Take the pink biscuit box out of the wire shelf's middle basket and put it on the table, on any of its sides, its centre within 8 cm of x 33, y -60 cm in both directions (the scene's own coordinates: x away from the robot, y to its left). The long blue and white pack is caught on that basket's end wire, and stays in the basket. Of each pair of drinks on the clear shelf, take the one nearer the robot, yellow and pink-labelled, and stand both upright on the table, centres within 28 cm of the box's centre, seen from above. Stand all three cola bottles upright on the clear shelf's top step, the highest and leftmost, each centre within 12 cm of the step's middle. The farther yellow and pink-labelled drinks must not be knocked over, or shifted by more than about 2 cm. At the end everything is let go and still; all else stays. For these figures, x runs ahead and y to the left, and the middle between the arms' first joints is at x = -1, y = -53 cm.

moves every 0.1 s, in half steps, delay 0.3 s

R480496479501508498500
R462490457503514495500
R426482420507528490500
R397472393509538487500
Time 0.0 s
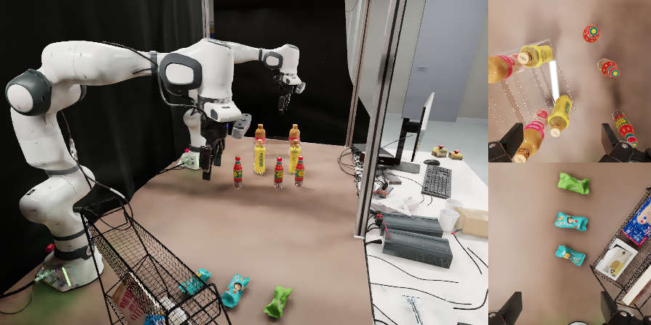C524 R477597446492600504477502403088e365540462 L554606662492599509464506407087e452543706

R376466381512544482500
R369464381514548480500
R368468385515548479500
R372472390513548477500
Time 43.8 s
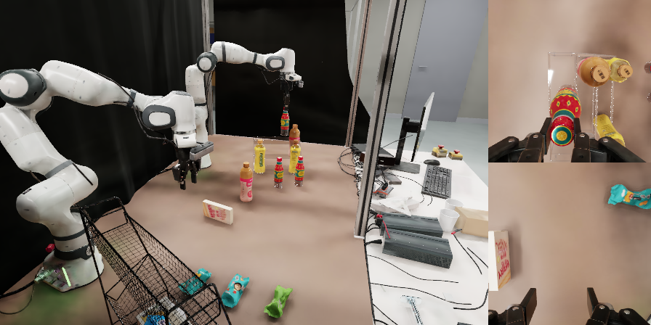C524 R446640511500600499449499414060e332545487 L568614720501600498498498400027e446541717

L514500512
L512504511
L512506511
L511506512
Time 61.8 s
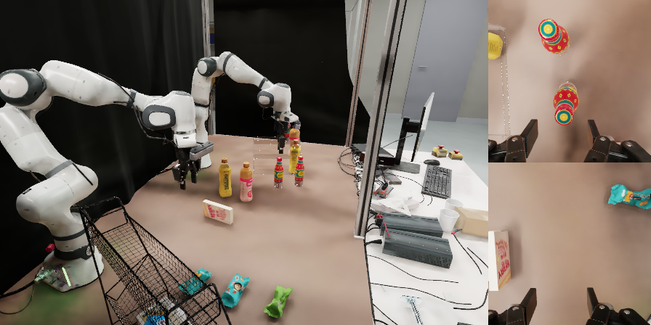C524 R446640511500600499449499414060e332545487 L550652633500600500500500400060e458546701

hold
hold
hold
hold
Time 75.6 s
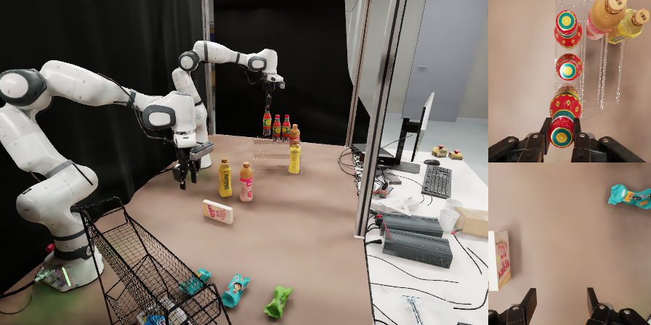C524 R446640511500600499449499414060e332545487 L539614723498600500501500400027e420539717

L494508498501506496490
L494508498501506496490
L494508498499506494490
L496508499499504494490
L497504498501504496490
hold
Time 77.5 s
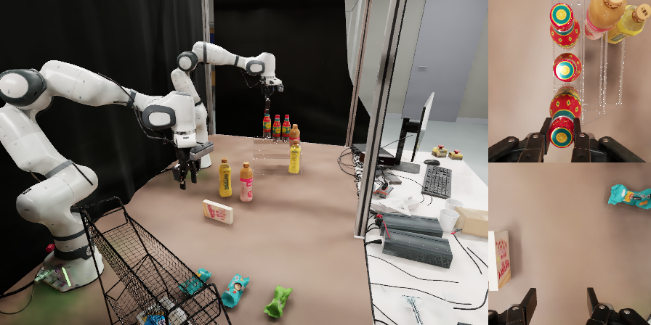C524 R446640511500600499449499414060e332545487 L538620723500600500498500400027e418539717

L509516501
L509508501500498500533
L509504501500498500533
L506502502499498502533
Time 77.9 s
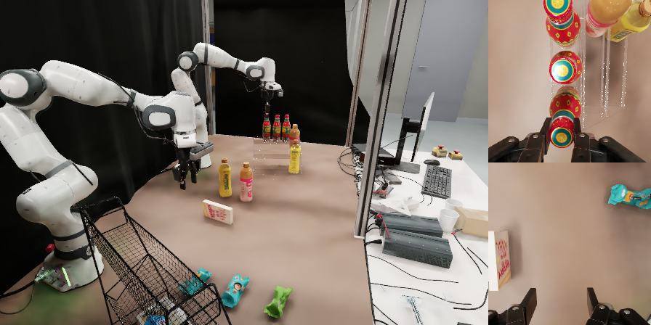C524 R446640511500600499449499414060e332545487 L538626722500600500498500400027e418539717

L504504501499498502523
L504480501499498502514
L504456501
L503412499
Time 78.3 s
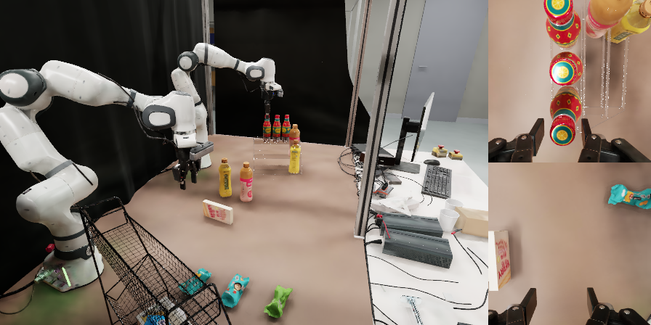C524 R446640511500600499449499414060e332545487 L538627723501600500498500400051e418539717

L497376501
L486356500
L478352497498500506500
L475378497500500507500
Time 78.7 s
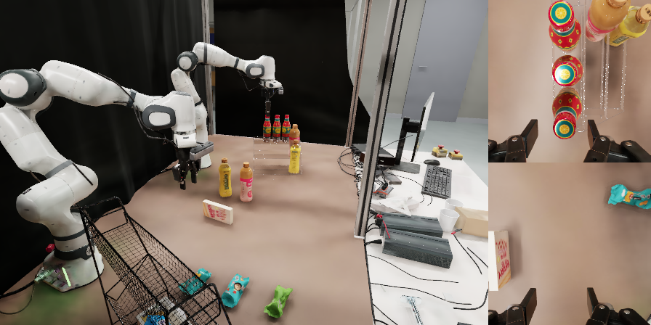C524 R446640511500600499449499414060e332545487 L539621723502600501498501400060e417540717

L478404497500500507500
L486444495499500509500
L492474497499500509500
L497492498499500509500
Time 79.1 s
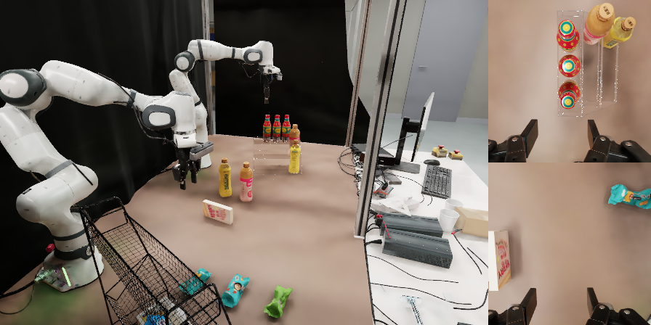C524 R446640511500600499449499414060e332545487 L536601723504600501498501400060e414540717

L499498497499500509500
L499498497499500509500
L499498497499500509500
L499498497499500509500
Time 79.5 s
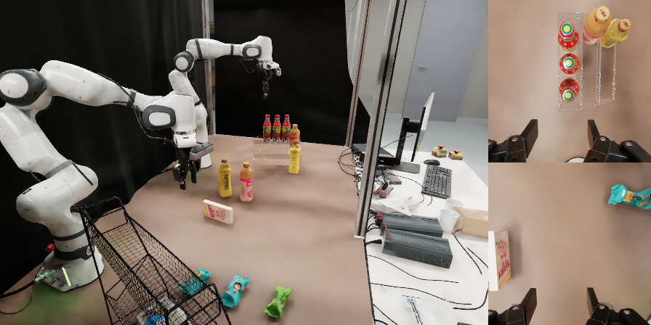C524 R446640511500600499449499414060e332545487 L535596723504600501498501400060e413540717

L499498497499500509500
L501496498499500509500
L504496498
L504496498
L504498498
L502498497
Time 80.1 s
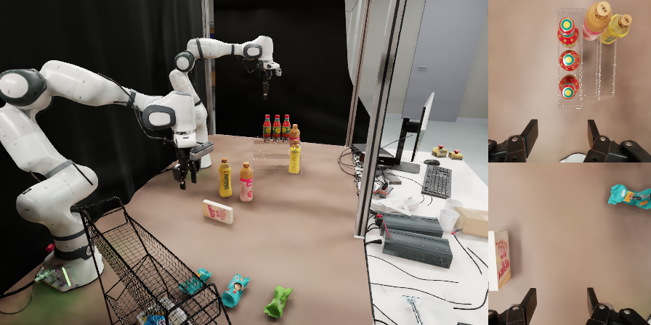C524 R446640511500600499449499414060e332545487 L534596723501600501498501400060e414540717

hold
hold
hold
hold
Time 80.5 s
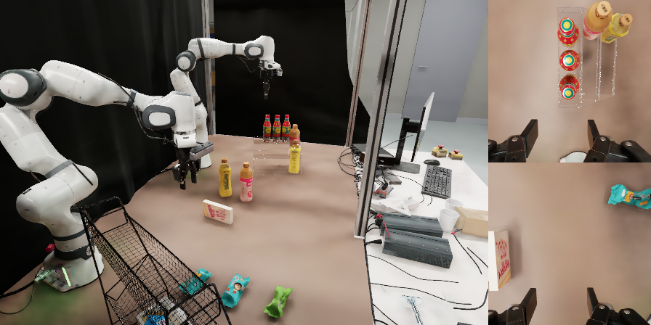C524 R446640511500600499449499414060e332545487 L535596723500600501498501400060e416540717

hold
hold
hold
hold
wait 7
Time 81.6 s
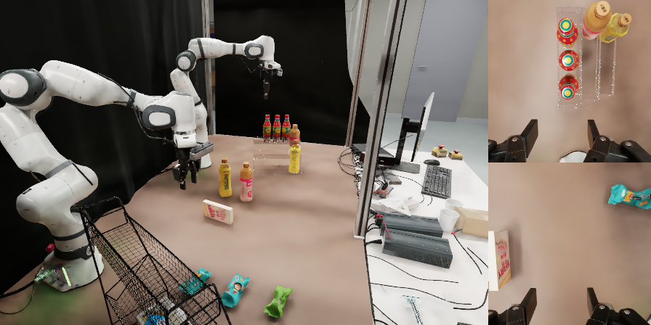C524 R446640511500600499449499414060e332545487 L535596723499600500498500400060e416540717

hold
hold
hold
hold
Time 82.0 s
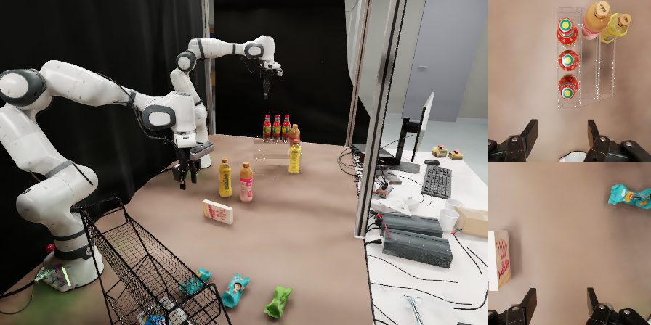C524 R446640511500600499449499414060e332545487 L535596723499600500498500400060e416540717

done
